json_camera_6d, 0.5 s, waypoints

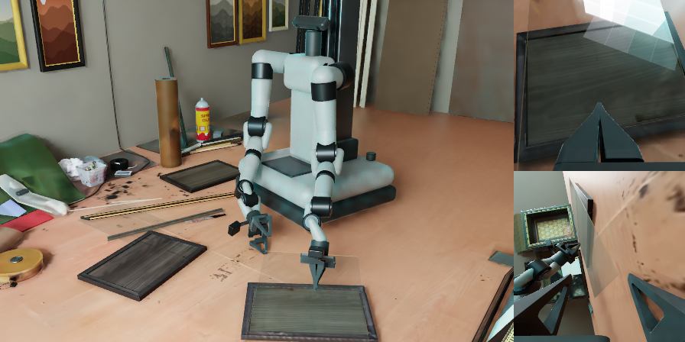R 32 248 1751, 34 64 -69, -13 76 64, 89. L 173 342 1499, -14 95 -28, -97 -8 22, 0. Camera 883, 0 -94 -34
{"right": {"position": [0.032, 0.248, 1.751], "rotation": [-0.931, 0.130, -0.342, -0.129, 0.757, 0.640], "gripper": 0.089}, "left": {"position": [0.173, 0.342, 1.499], "rotation": [-0.184, -0.304, -0.935, -0.973, -0.078, 0.217], "gripper": 0.000}}

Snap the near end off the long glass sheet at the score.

{"right": {"position": [0.044, 0.254, 1.721], "rotation": [-0.929, 0.132, -0.347, -0.129, 0.762, 0.635], "gripper": 0.089}, "left": {"position": [0.173, 0.342, 1.499], "rotation": [-0.184, -0.302, -0.935, -0.973, -0.080, 0.217], "gripper": 0.000}}
